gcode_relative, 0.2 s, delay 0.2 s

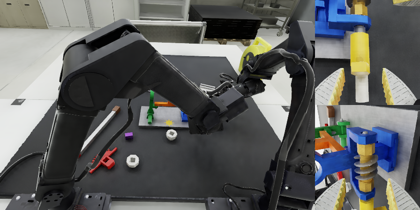R 364 -173 96, -1 87 -50, 0 -50 -87, 35. L 265 -132 86, 67 -19 -72, -1 -97 24, 33. Camera -155 38 522, 76 -1 -65, 2 -100 4

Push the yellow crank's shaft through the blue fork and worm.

T1 G91 G1 X0.0 Y0.0 Z0.0 A0.0 B0.0 C0.0 S34.1
T2 G91 G1 X0.0 Y0.0 Z0.0 A-0.1 B0.0 C0.1 S33.6
